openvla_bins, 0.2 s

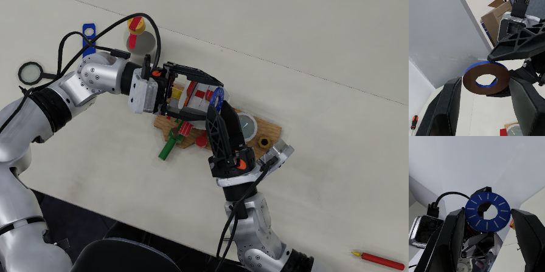R 21 -37 738, -26 -96 -10, 40 -20 89, 43. L 10 -52 739, 96 27 -10, -23 93 28, 43. Camera 941, 0 -26 -97

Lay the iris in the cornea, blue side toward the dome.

128 128 128 128 128 127 0 128 127 128 128 128 127 0
